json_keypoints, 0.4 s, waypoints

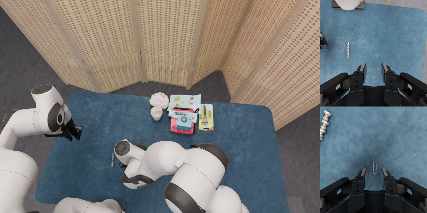R 271 147 32, 0 0 -100, 55 -84 0, 27. L 329 413 273, -26 -3 -96, -8 100 -1, 29. Camera 71 -30 1185, 44 3 -90, 6 -100 0
{"right": {"points": [270.9, 147.4, 151.8, 257.7, 167.0, 31.8, 283.5, 127.6, 31.8]}, "left": {"points": [360.6, 416.0, 389.1, 327.0, 437.1, 273.2, 331.0, 388.2, 273.5]}}

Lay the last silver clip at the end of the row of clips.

{"right": {"points": [274.0, 153.8, 138.8, 261.7, 172.9, 18.7, 286.8, 133.5, 18.9]}, "left": {"points": [360.7, 416.1, 389.1, 327.0, 437.1, 273.3, 331.0, 388.2, 273.6]}}
